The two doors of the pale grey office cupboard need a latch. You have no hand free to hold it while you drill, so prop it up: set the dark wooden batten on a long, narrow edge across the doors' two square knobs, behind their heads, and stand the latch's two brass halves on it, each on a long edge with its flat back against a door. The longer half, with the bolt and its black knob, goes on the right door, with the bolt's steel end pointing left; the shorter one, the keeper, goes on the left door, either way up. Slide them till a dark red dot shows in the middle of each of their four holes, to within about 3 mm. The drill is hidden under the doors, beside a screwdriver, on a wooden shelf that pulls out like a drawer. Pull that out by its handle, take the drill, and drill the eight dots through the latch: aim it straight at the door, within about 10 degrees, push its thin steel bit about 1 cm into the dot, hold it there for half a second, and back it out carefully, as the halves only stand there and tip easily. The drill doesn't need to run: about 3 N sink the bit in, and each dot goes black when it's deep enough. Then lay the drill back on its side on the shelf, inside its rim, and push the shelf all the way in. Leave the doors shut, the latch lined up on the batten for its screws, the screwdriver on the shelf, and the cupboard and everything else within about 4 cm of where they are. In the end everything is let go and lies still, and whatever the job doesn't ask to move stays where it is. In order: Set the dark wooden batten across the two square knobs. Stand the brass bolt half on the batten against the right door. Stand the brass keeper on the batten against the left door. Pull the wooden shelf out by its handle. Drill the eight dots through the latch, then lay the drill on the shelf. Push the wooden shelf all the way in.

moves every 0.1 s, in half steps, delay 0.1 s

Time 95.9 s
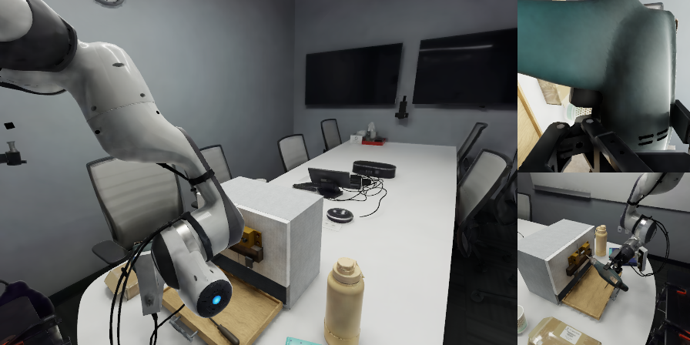C518 R430606409442522578491403521067e416483352

R495510505500448508490e535558522
R501510512498456509490
R512508513499470511490
R517506510497482511490
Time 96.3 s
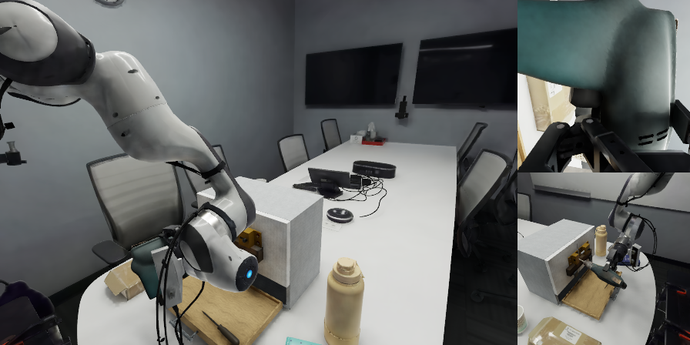C518 R427606410425522563485403516067e419488355

R516506500497490511490
R513504493497494511490
R510502489497496511490
R507500488497496511490
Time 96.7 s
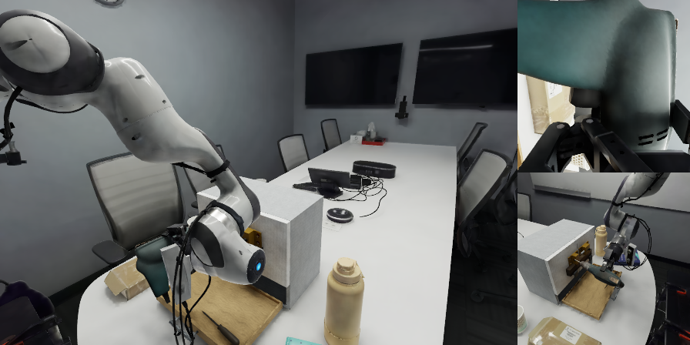C518 R429607412423522559484403515067e420491357

R508498490497496511490
R508496490497496511490
R508498492496496509490
R507500496498498507490
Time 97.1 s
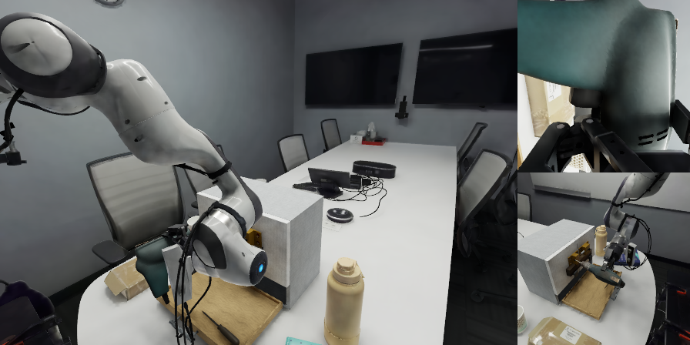C518 R429606411421521558486402516067e421492356

R502502499
hold
R495500503
R494498502
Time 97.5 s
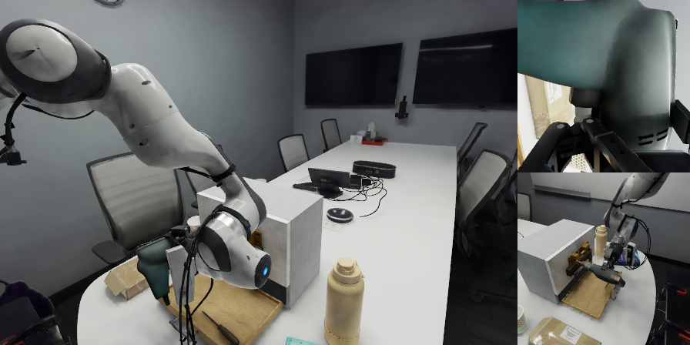C518 R430607411421519558489402517067e422493356

hold
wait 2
R505498503
R512500507499498498490
R520500513499496498490
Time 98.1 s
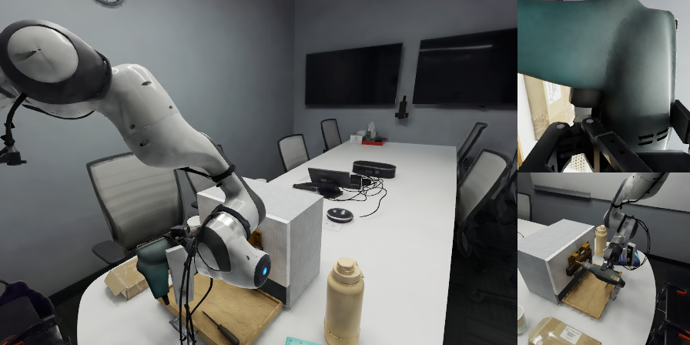C518 R430607411420519557489402517067e422494356

R525502518500494500490
R526504520
R521508517
R516510514
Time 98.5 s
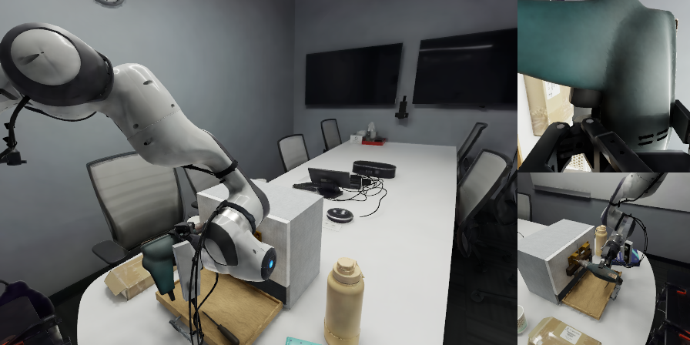C518 R433606414419519556488402516067e423495356

R511510512
R509508510
R509506510
R508504508
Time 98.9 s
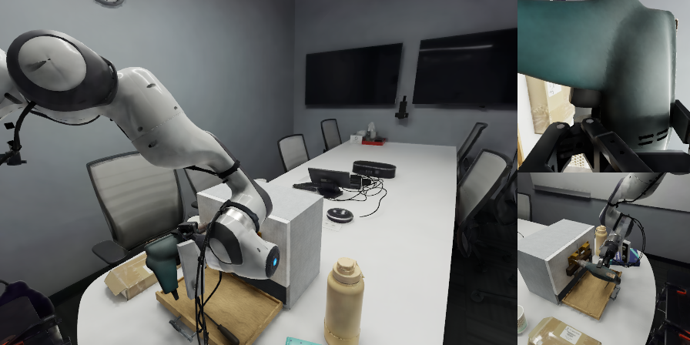C518 R434607415419520555488402517067e423496357

R508504508
R508504506
R506504507
R505504505
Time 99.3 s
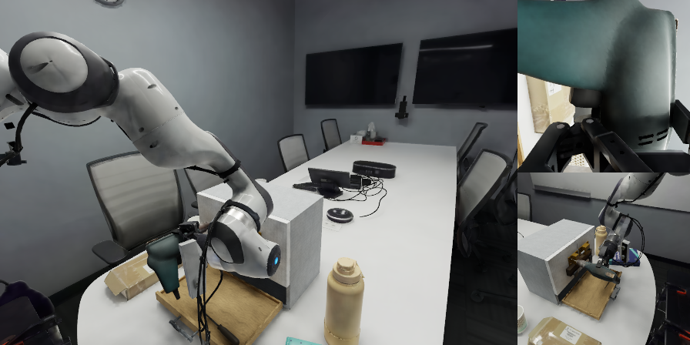C518 R435607415419520555488402517067e424497357

R503504505
R503504505
R503502503
R503500503
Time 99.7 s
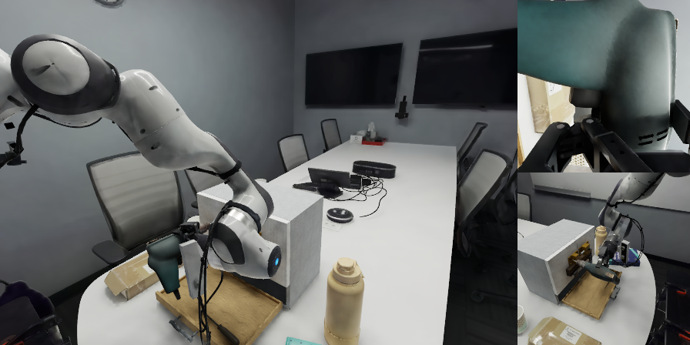C518 R435607416419519555488402517067e424497357

R503500503
R503498503
hold
hold
